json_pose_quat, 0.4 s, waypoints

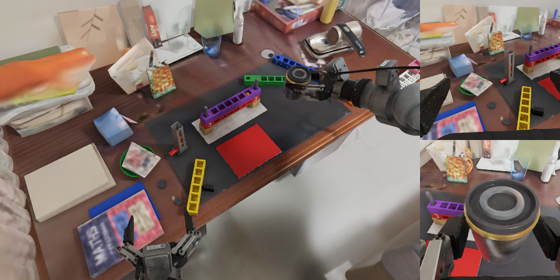R 609 -139 250, 86 28 -43, 31 -95 0, 62. L 425 333 272, 92 -26 -28, -27 -96 -1, 100. Camera 231 308 814, 47 -22 -86, -44 -90 -1
{"right": {"position": [0.609, -0.139, 0.250], "rotation": [0.084, -0.836, -0.131, -0.526], "gripper": 0.062}, "left": {"position": [0.425, 0.333, 0.272], "rotation": [0.080, 0.793, -0.112, 0.593], "gripper": 0.100}}

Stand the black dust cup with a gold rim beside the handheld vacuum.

{"right": {"position": [0.639, -0.301, 0.286], "rotation": [0.074, -0.836, -0.115, -0.531], "gripper": 0.021}}
